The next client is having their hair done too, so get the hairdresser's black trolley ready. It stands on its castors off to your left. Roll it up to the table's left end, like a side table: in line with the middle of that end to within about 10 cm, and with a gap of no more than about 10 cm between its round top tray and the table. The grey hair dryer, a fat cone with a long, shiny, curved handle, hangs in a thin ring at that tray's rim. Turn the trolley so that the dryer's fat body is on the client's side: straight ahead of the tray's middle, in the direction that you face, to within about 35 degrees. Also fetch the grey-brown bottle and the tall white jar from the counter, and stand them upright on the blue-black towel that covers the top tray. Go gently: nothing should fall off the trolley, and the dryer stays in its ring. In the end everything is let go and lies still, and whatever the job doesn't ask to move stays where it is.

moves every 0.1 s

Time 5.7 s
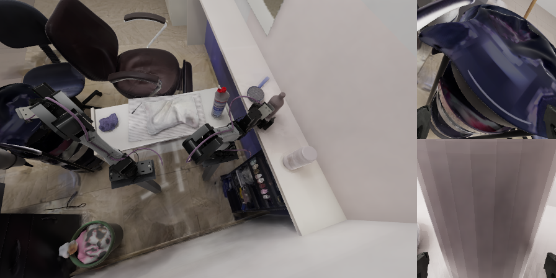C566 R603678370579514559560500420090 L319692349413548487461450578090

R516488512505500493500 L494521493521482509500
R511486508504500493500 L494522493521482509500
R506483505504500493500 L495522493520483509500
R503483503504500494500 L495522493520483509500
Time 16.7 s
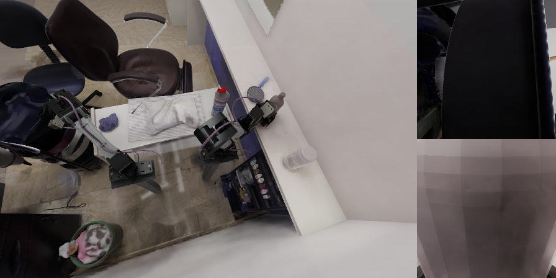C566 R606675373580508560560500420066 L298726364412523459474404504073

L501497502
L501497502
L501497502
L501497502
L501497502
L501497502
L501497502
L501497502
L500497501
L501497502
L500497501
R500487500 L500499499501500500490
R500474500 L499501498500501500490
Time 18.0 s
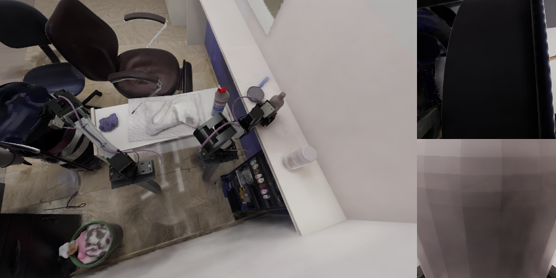C566 R606675373580510560560500420066 L298726364411523459474404504073

R500461500 L498501495500503500490
R501448500 L496501493500504500490
R501444501 L495501491500506500490
R499446501 L492501487500507499490
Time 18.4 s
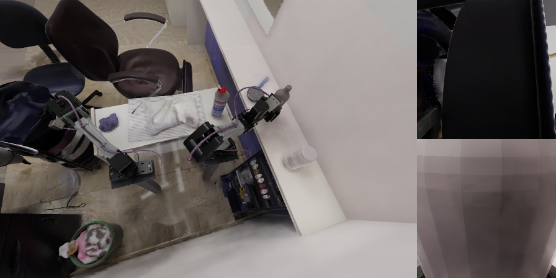C566 R607662373580510560560500420066 L298726364410521462475403504073

R497448502501499499490 L490501483500508499490
R496448502501498499490 L488501480499509498490
R496459502502498498490 L487501481499507498490
R490459508502495497490 L485501476499508498490
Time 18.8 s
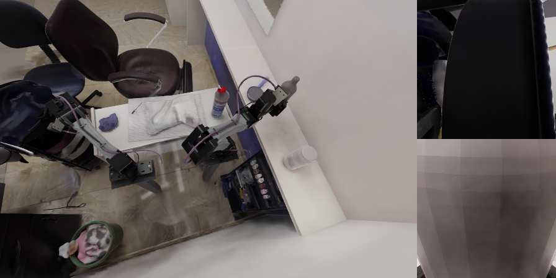C566 R607651373579512560560500420066 L299726362407521469477403505073

R484457514503491497490 L483501470499510497490
R483455515503490496490 L483501469499511497490
R479453521505487495490 L482501465499514497490
R474460526505484495490 L480501459499516497490
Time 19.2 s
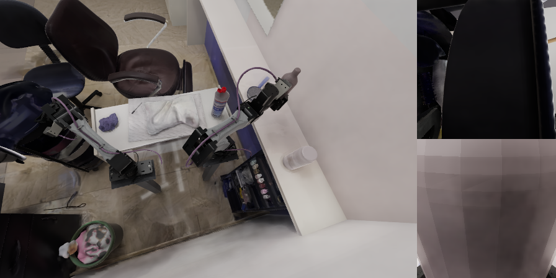C566 R603643378574513566567500425066 L297726356405521478477403508073

R468470533504480496490 L479501454499519497490
R465475535504478496490 L479500452499520498490
R464476534505477495490 L479500452499520498490
R463474533506477495490 L481500453498521498490
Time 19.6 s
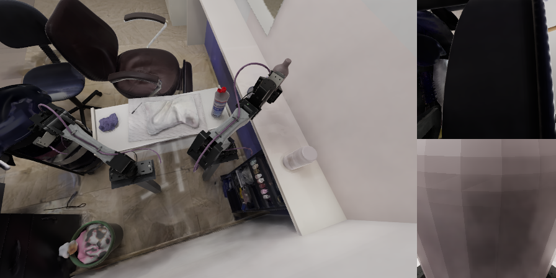C566 R593643388559516579580501440066 L293726344402522495478403510072

R461471532507476494490 L483500455498521498490
R459469532508476494490 L484500456498522498490
R457469530508476494490 L485500458498522498490
R456469528509476494490 L486500459498523498490
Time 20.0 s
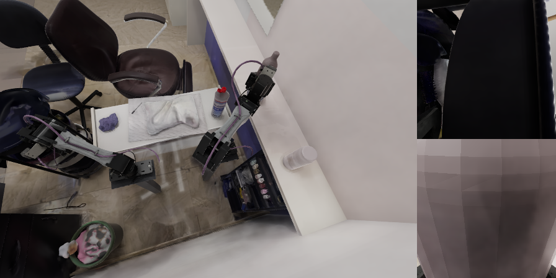C566 R582644398539518590592503460066 L289726332403522511480403514072

R455467526509477493490 L486500460498524498490
R455466524510477493490 L487500462498524498490
R454465522511477493490 L485500463499524499490
R454464520512477494490 L483500465499525499490
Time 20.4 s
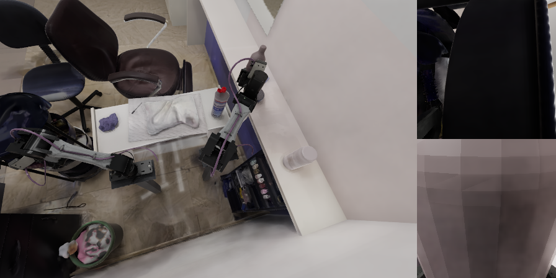C566 R569644405518519596598504480066 L285726321407523528481403517072

R453464518512477494490 L480500467499525499490
R451463517513477494490 L479500468499526499490
R450463514513477495490 L479500470500526499490
R450463512513477495490 L479500472500527499490
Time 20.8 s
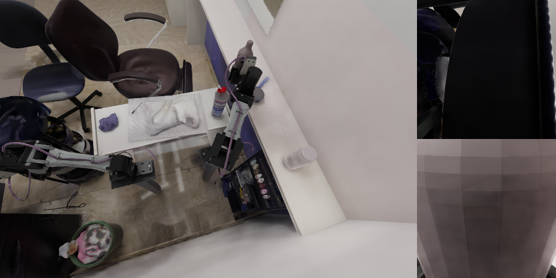C566 R555644410497519598600505502066 L276726312413523543484403520072

R450464510513477496490 L479500474500527499490
R450464508513477496490 L479500475500527499490
R449465506513477497490 L481500478501526499490
R449465504513477497490 L484500480501525499490
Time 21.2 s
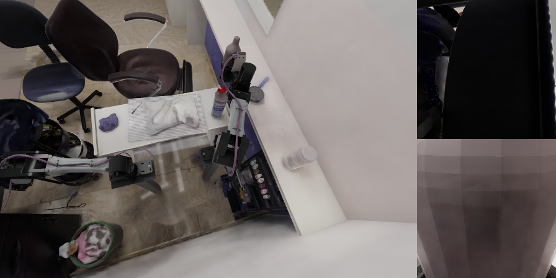C566 R541644413477519595597506523066 L265726305421523557488403523072

R449465501514477497490 L490501483501522499490
R449465499514477498490 L495501484501520499490
R449466496513477498490 L502501487501518499490
R449466495513477499490 L506501489502516499490
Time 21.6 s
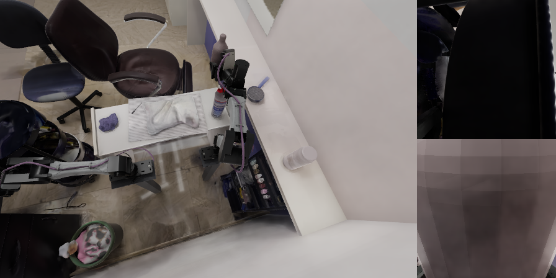C566 R526644413457518589590507542066 L258727303427523564490403524072

R449466493513478499490 L511501490502514499490
R452467493513479500490 L514501491502512499490
R464468494513484500490 L516500492502512499490
R470469494513486500490 L516500491502511499490
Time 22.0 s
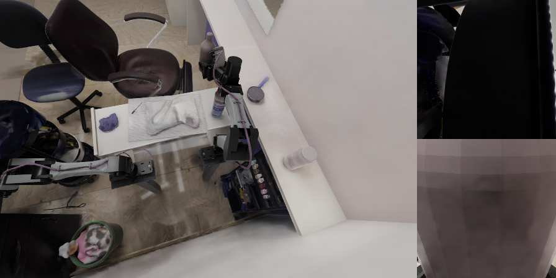C566 R513643412442517580581507558066 L257727303428523565490403524072

R473469494513487500490 L516501492502511499490
R472469494513487501490 L516501491502511499490
R474468494513488501490 L516500495502512499490
R481469495512490501490 L515500496502511499490
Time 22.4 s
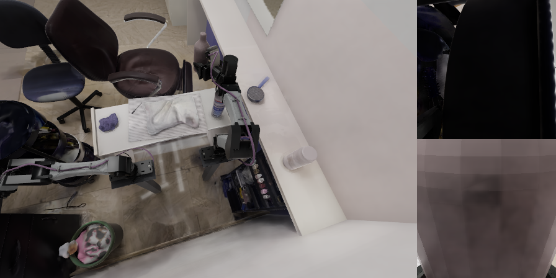C566 R507643411435516574576507565066 L258727302430525567490404525071

R484469496512492501490 L514500497503510499490
R485469496512492501490 L512500500503508499490
R484471495512492501490 L510500503503507499490
R484471495512492501490 L508500506503506500490
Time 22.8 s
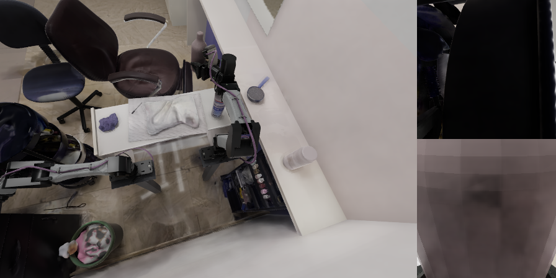C566 R504643411432516571573507568066 L259727299432525570491404526071

R485471495512492501490 L506500509503505499490
R485470496512492501490 L505500511503504499490
R488470496512493502490 L504500512503504499490
R491471496512494502490 L504500510503504499490
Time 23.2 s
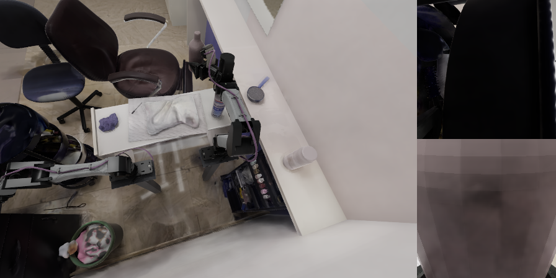C566 R502642411429516569570507571066 L260727298433524570491404525071

R493471496511495502490 L504500508503503500490
R493472496511496501490 L504500508503503500490
R494473496511496501490 L504500508503503500490
R494473496510496501490 L504500508503503500490
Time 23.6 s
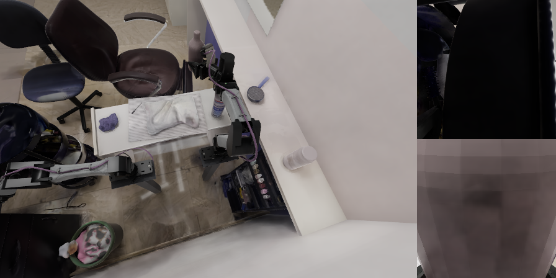C566 R501641411428514568569506572065 L260727298433524570491404525071

R495476497510497501490 L504500508502503500490
R496481497508498501490 L504500507502503500490
R498490497505499501490 L504500507502504500490
R500495498 L504500507502504500490
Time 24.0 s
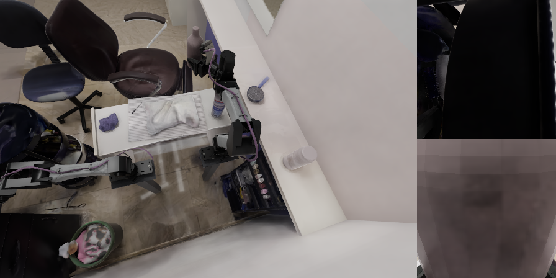C566 R499635410426508567567501574065 L260727298432524570491404525071

R501498499 L504499507502504500490
L504499507502504500490
R501502500 L504500507502504500490
R501503500 L504499507502504500490
R501503500 L504499507502504500490
R501503501 L504499507502504500490
R501503501 L504499506502504500490
R501504501 L504499506502504500490
R501504501 L504499506502504500490
R501504501 L504499506502504500490
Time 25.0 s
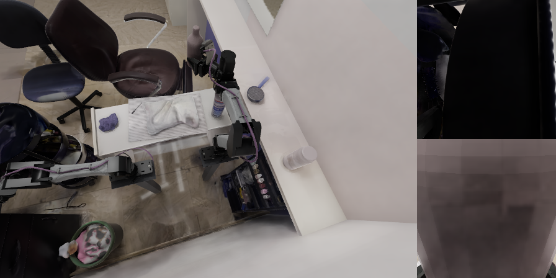C566 R499634410426507567567500574065 L260727298432524570491404525071

R495504497498498500490 L502499503501502500519
R490504494499495500490 L500500500500500500519
R482505489499492500490 L500500500500500500517
R477505485499489500490 L493506489496493497500
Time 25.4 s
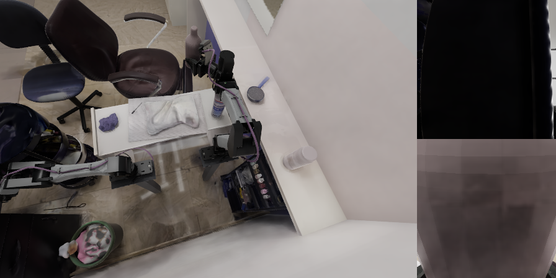C566 R497634408424507564564500576065 L262725302438517577497402519089

R473506482499487499490 L500505482494486496500
R473506481499487499490 L509505477494481496500
R473507481498487499490 L517504470493475495500
R473507481498487499490 L513493457491468498500
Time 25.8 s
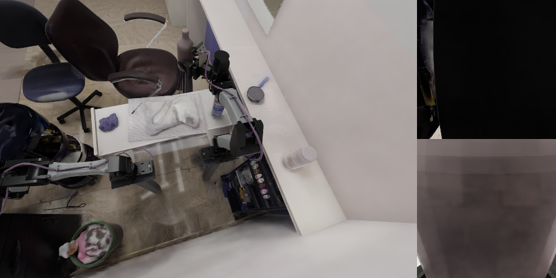C566 R488634403416507555555500584065 L273728307440516579493401515090

R474508482499486499490 L509489446489464500500
R474509482499486499490 L508492440489460500500
R473509483499486499490 L508494439486461501500
R472508483499486499490 L511497439483462501500
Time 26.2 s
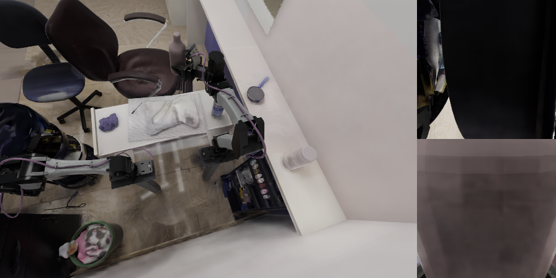C566 R480635397410507543543501590065 L284726306431516571492401515090

R472507483500486499490 L513499441476467502500
R473506484500487499490 L515501444469472503500
R474504484501487500490 L517505447463476503500
R474501484501487500490 L520510449460478502500
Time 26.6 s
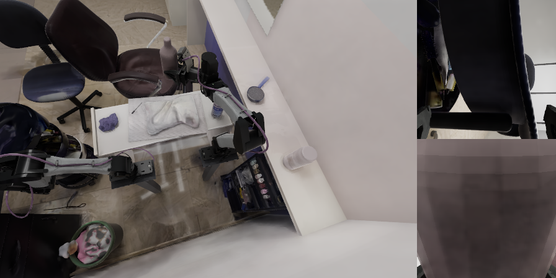C566 R472638392405509531532502595065 L294723305426520564499404529090

R474500484502486500490 L524515451458479501500
R473498484502486500490 L527520452457480500500
R477496486502488501490 L527524455456480499500
R481495488503490501490 L526526457456480498500
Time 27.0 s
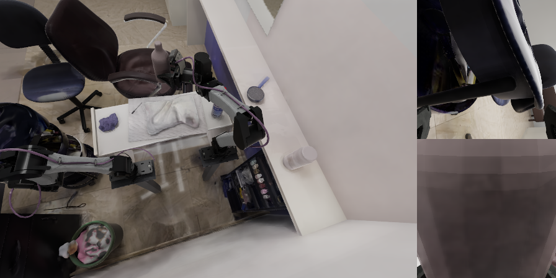C566 R465639387402509520520503598065 L305723304423529557506415552090

R488494492503493501490 L520531463455476496485
R493494496503495501490 L515534470455474495485
R496495499502497501490 L506539475456469493492
R496496499502497501490 L500542474457465492500
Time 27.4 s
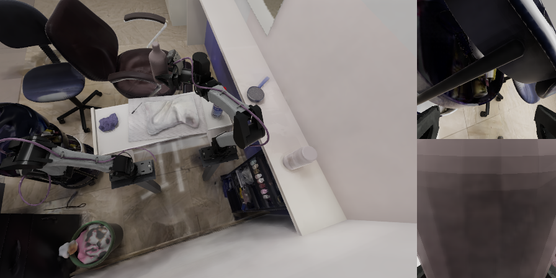C566 R463639386402508517517502598065 L310727313419538545507430571075

R496496500502497500490 L496544470458460492500
R496497500 L498551465459458489500
R497498499 L499555461458455488500
L500553459457454488500
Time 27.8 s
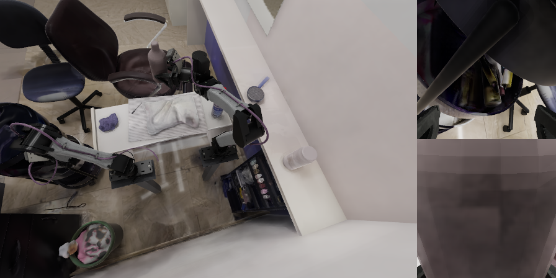C566 R463638386402508516516501599065 L307734324413543526497444583075

L502553460456453487500
L507555461455452486500
L509554456454452486500
L510551451452451487500
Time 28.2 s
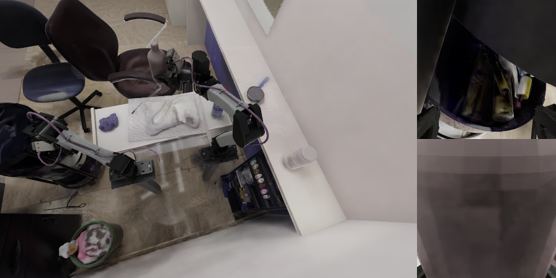C566 R462637385401508515515500599065 L302743333411545502480456588075

L505542439452450490500
L511531431456457490500
L517521425460463489500
L525513425465469488500
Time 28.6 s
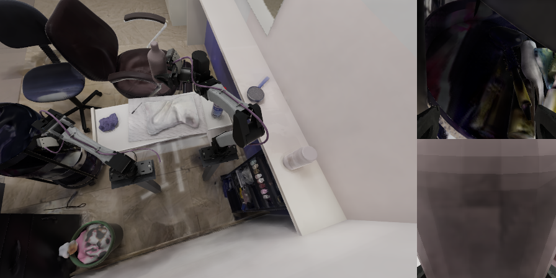C566 R462637385401508515515500599065 L298750334412543480464467587075

L525508430468474488500
L516508433466472491500
L514509435466472491500
L511510434465470492500
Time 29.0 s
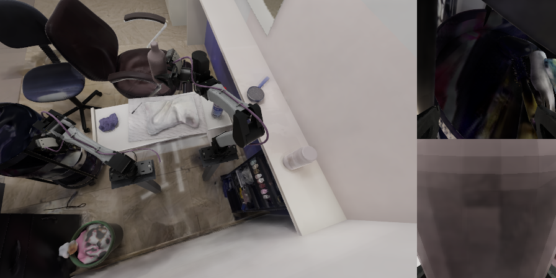C566 R462638385401508515515501599065 L295751332413540471458469585075

L514509433464470491500
L514507435464470490500
L516506436464471489500
L519504437465472488500
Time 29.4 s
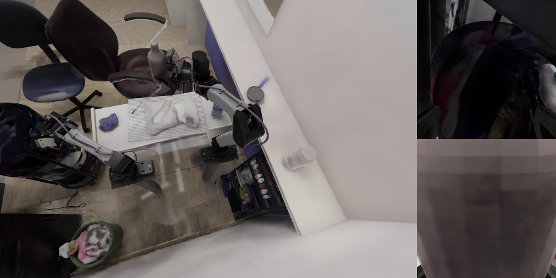C566 R462638385401508515515501599065 L291752330414533462452471583075

L520504437465472488500
L520505438466472488500
L519505439467472488500
L520503442469474487500
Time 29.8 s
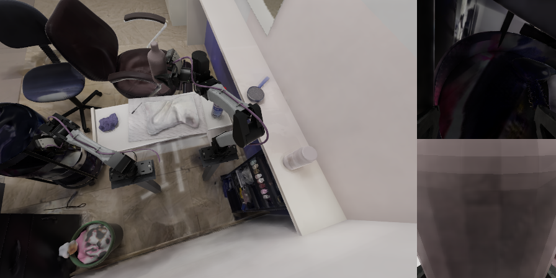C566 R462638385401508515515501599065 L290753328416527454447473581075

L522502445470476485500
L523502446471478483500
L524502446471478483500
L524502447471478483500
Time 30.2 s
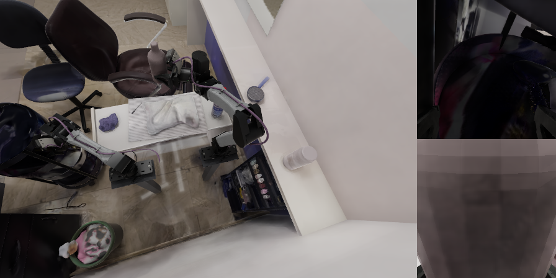C566 R462638385401508515515501599065 L289753328416526453447474580075

L524502447471478483500
L524502448472478483500
L524502449473478484500
L524502451475479485500
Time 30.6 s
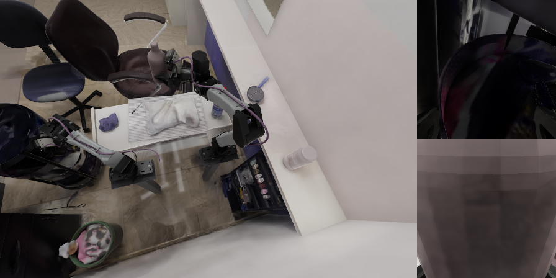C566 R462638385401508515515501599065 L289753325418526449444481581074

L524502456477480486500
L523500464481482490500
L521498479487486495500
L517495496492491499500
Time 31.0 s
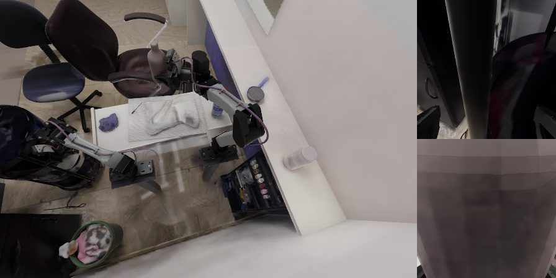C566 R462638385401508515515501599065 L292755313428526436433500575074

L514495503495494501500
L510495504497496502500
L506495500498496503500
L503496496500497503500
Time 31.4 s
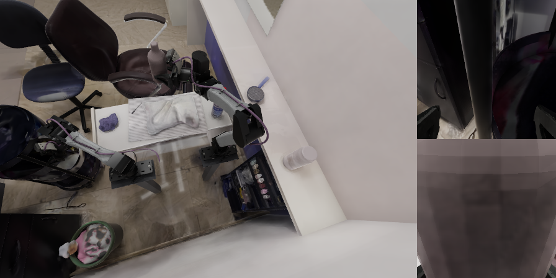C566 R462638386401508515515501599065 L295754315430524433431504573074

L501497496501498502500
L500498497
L498498499
L497497501
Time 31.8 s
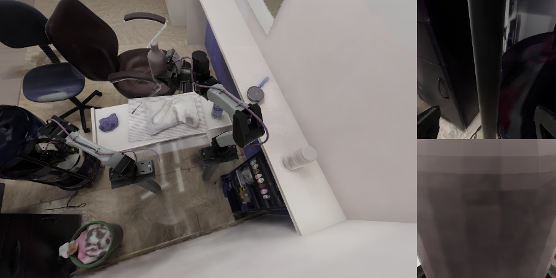C566 R462638386401508515515501599065 L296754314431523432430504572074

L497497502
L497497502
L497497502
L497497502
L497497502
L497497502
L494497498501502501467
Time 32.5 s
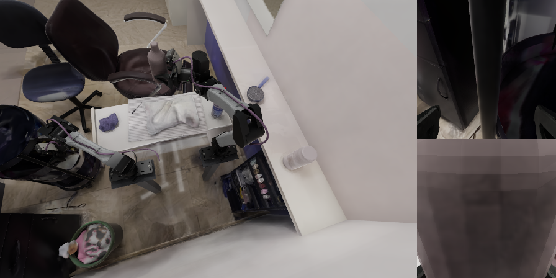C566 R462638386401508515515501599065 L296754314431523432430503572067

L491498495501503501467
L492498495500503500483
L492500492499503499500
L493502492499504498500
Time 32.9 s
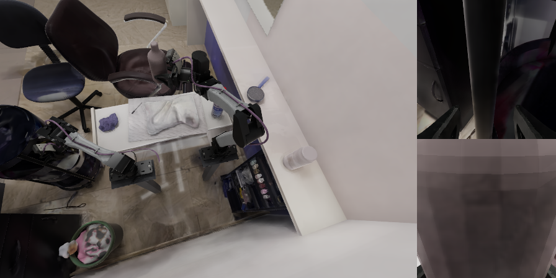C566 R462638386401508515515501599065 L293753313429522433432500573042

L494503493499504498500
L494504492499504498500
L494505492499504498500
L495506492498505497500
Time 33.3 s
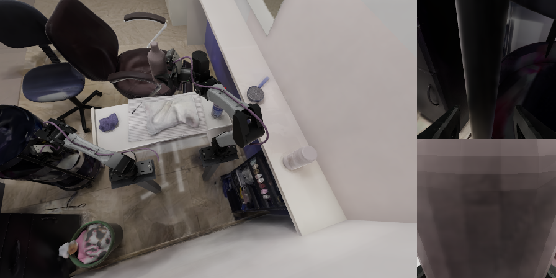C566 R462638386401508515515501599065 L291752311427522435433499575042

L497507494498504497500
L500508496498503497500
L502508498498502497500
L503509498498502497500
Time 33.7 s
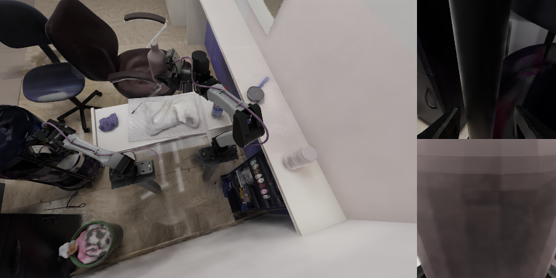C566 R462638386401508515515501599065 L290751311426522436435499576042

L503509498498502497500
L503510498499502497500
L503509498499501497500
L503509497499500497500
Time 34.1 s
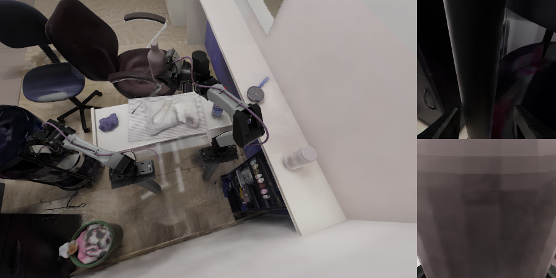C566 R462638386401508515515501599065 L290752311425522437436500577042

L503508497
L503508497
L503508498
L503507499
